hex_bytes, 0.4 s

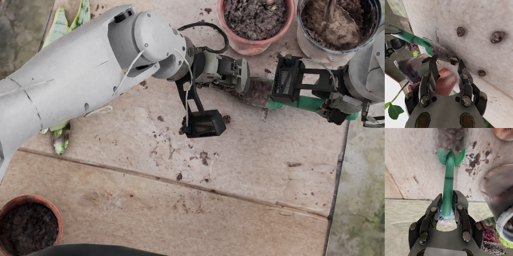R 226 965 236, -21 98 -2, 23 7 97, 23. L 71 994 286, 64 76 -4, -76 64 4, 45. Camera 1024, 0 98 20, 100 0 0

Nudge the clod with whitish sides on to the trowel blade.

8047FA8077FE8077FEFFF82976B84D800800800A06
